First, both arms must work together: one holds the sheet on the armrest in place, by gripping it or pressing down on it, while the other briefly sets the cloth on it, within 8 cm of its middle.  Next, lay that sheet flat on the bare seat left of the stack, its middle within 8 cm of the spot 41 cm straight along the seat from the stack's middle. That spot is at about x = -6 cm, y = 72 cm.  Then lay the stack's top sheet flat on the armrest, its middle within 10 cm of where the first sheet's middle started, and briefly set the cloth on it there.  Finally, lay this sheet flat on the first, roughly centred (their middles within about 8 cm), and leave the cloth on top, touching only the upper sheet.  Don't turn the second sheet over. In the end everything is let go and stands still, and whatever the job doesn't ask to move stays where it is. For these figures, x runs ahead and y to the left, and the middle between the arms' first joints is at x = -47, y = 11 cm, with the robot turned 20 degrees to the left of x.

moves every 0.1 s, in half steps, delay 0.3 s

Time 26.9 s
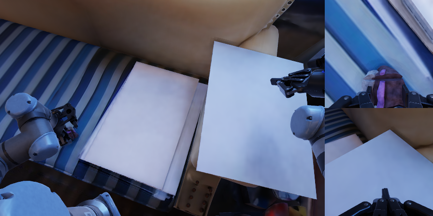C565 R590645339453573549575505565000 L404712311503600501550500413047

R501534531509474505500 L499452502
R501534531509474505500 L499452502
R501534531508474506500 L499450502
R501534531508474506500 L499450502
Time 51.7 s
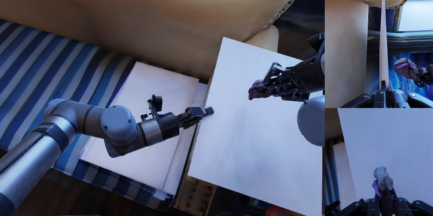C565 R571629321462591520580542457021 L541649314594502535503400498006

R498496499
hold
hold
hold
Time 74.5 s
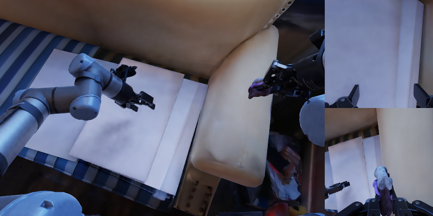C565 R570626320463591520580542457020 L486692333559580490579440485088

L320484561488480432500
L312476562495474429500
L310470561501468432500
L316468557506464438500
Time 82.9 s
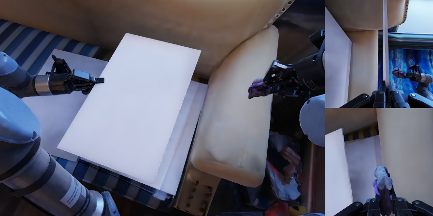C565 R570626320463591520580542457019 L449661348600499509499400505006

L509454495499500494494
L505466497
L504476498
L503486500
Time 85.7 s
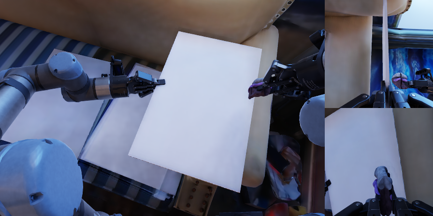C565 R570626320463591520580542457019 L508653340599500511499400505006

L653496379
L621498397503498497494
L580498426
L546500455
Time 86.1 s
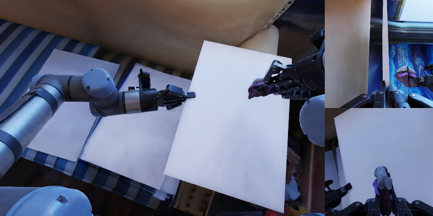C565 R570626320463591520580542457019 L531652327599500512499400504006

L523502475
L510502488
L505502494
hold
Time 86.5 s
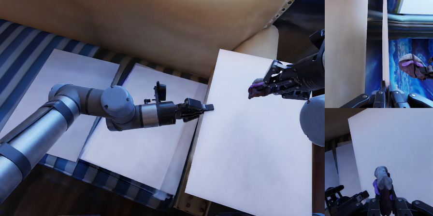C565 R570626320463591520580542457019 L543651317599499513498400503006

hold
hold
hold
R500512500 L501512506499498502494
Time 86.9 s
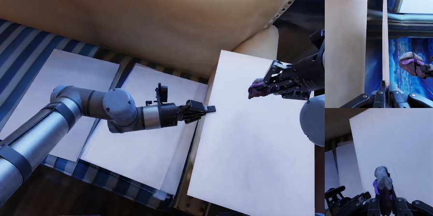C565 R570626320463591520580542457019 L544651316599498513498400503006

R500524500 L501522511499496502494
R500536500 L503530518500492500494
R499542502 L504536524500492500494
R499546502 L504540527500490500494
R497546500 L504538527500490500494
R497546500 L504538524500492500494
R497546500 L503536518500492500494
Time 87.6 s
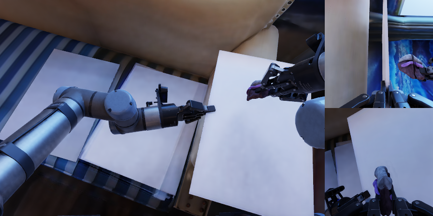C565 R570630321463591520580542457019 L544654318599499516498400503006

R497546500 L503536512
R497548500 L501534508
R497548500 L501532506499498502540
R497548500 L500530503499500502540
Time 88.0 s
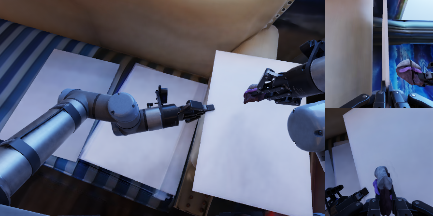C565 R570636321462591520580542457019 L545658321598498519498400503006

R499548502 L500524503500500500540
R499548502 L500516500498500499540
R500548500 L500512500498500499540
R503546500 L500508500498500499530
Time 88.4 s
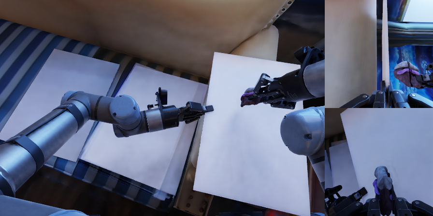C565 R570641321462591520580542457019 L545662321598499520498400503012

R511540493 L501504496499490502518
R519534489 L503502493499480504518
R527528486 L504498488501470506508
R532522482 L506496487502464507500
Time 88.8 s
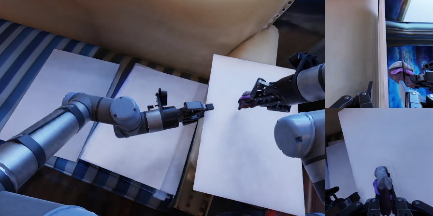C565 R570647321462591520580542457019 L545663321598498520498400503051

R536518480 L504496488501470506500
R539518480 L502498491500480503500
R540518478 L499500494500488503500
R542518477
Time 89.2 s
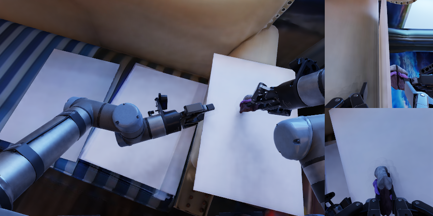C565 R573650319463591520580542457019 L546663320595500531499400503064

R542520477
R540518476
R542518477
R537516479
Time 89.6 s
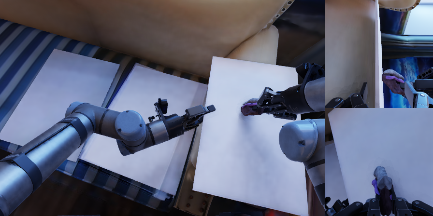C565 R577652317463591520580542457019 L546663319593501537500400503064

R528512484500500500540
R517508488500500500540
R509504495500498500540
R504502495500498500540
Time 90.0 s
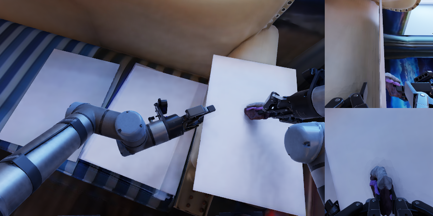C565 R582654314463591520580542457019 L546663319593501537501400502064

R501500498500500500540
R501500498500500500540
R504490498500500500537
R508478496500500500528
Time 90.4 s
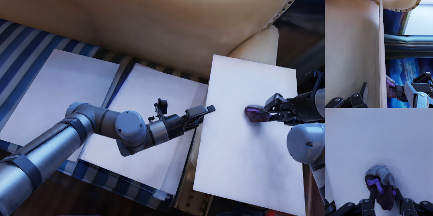C565 R584655313463591520580542458043 L546663319593502537501400502064

R511466496500500500527
R512458494500500500518
R513454493500500500505
R513452493
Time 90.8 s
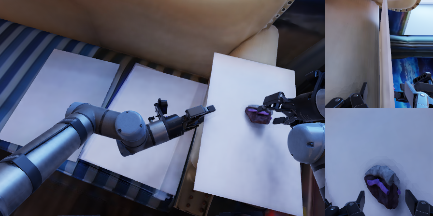C565 R584654313463591520580542457076 L546663319593501537501400502064

R515452491
R513456493
R515458494
R517460495
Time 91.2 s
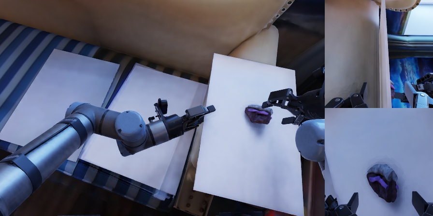C565 R586649312463591519580542457087 L546663319593501537501400502064

R517462495
R517464495
R517466495
R517470495
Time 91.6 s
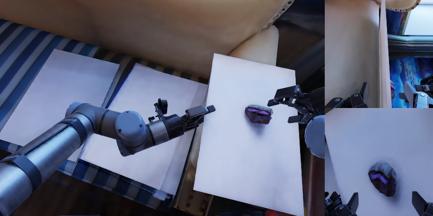C565 R588644312463591519580542457087 L546663319593501537501400502064

R515472497
R512476497
R512478497
R510480498
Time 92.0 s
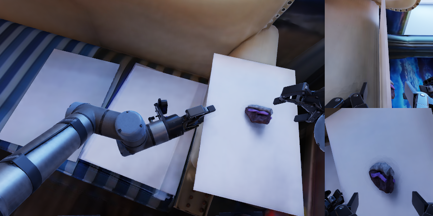C565 R590640311463591520580542457087 L546663319593501537501400502064

R510482498
R508482499
R507484498
R507486498
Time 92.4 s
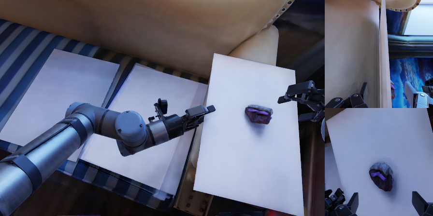C565 R591637311463591520580542457087 L546663319593501537501400502064

R506488499
R504490498
R504492498
R503492500
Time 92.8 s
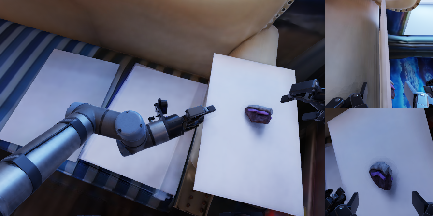C565 R592635310463591520580542457087 L546663319593501537501400503064

R503492500
R504492501
R504492501
R506492499
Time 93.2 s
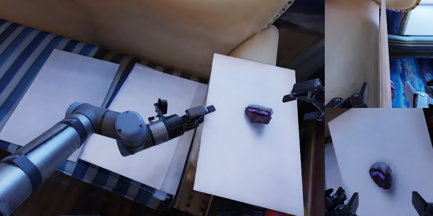C565 R593634310463591520580542457087 L546663319593501537501400503064

R504492498
R504492498
R503492500
R503492500
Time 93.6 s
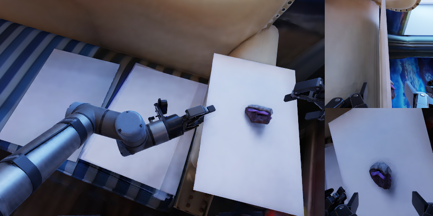C565 R593634310463591520580542457087 L546663319593501537501400502064

R503492500
R503494500
R503494500
R503496500
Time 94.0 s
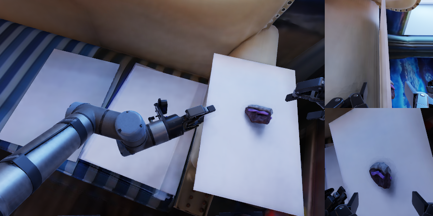C565 R594633310463591520580542457087 L546663319593501537501400502064

hold
hold
hold
hold
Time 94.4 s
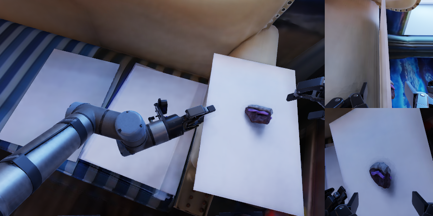C565 R594632310463591520580542457087 L546663319593501537501400502064

L500500500500500500460
L500498500500500500460
L500498500500500500460
hold
L500498500500500500460
L500498500500500500465
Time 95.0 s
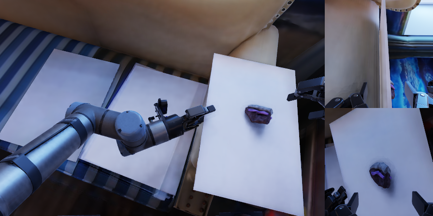C565 R594632310463591520580542457087 L546663319593501537501400503057

L500498500500500500476
L500500500500500500476
L500500500500500500487
L500500500500500500494
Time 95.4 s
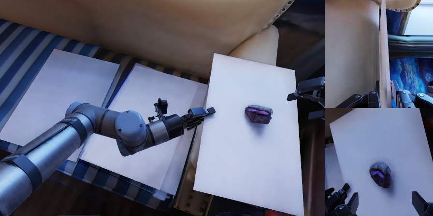C565 R594632310463591520580542457087 L546663319593502537501400503019

L498490496500500500494
L498478490500500500494
L495470483501500498494
L493464479
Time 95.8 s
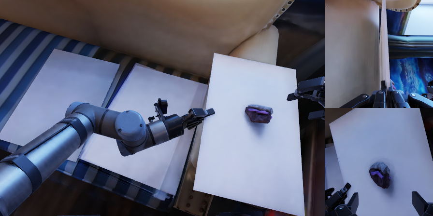C565 R594632310463591520580542457087 L546663319593502537501400503007

L492462475504500495494
L491466473
L490466471504500495494
L489466468504500495494
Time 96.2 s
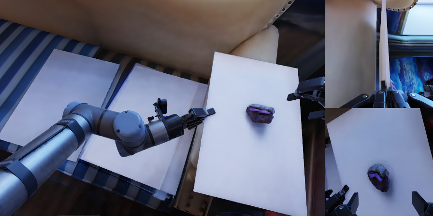C565 R594632310463591520580542457087 L545659318593501537500400502007

L489466468504500495494
L489466468504500495494
L492476475
L494484482
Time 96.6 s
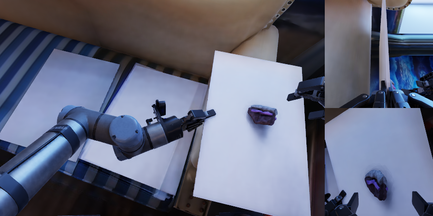C565 R594632310463591520580542457087 L544655315593499537498400501007

L496492489
L498498493
hold
hold
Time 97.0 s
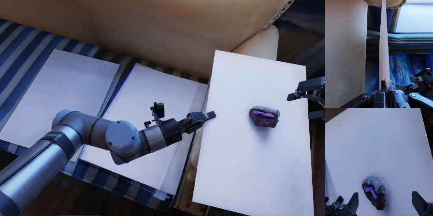C565 R594632310463591520580542457087 L543652312593497538497400499007

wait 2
L493502505
L477502522
L450504547502502501494
L414506572500502503494
L374508596501502506494
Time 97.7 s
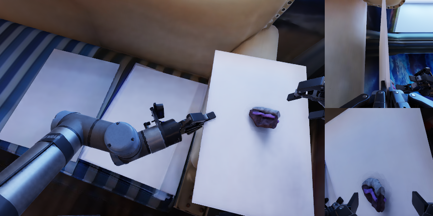C565 R594632310463591520580542457087 L543651311593497537497400499007

L334508611501502506494
L298510615501502506494
L266508607499504504494
L312506578
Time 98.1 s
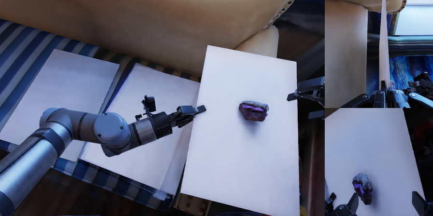C565 R594632310463591520580542457087 L534652319593497537498400499007

L296502562
L284500545
L267498531500502500494
L260496515
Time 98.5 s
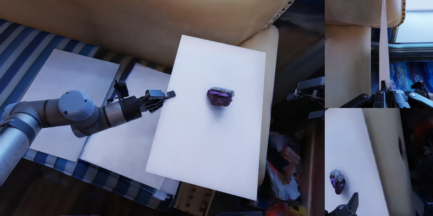C565 R594632310463591520580542457087 L509653331593499536500400499007

L275494499501502498494
L307494489
L355494486
L405496488
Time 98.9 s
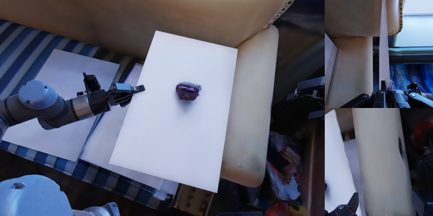C565 R594632310463591520580542457087 L483653336594500535500400499007

L445498492
L471500497
L486500499
L494500501
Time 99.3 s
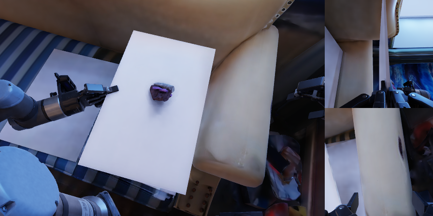C565 R594632310463591520580542457087 L464652335594499534500400498007

hold
hold
hold
L503500503
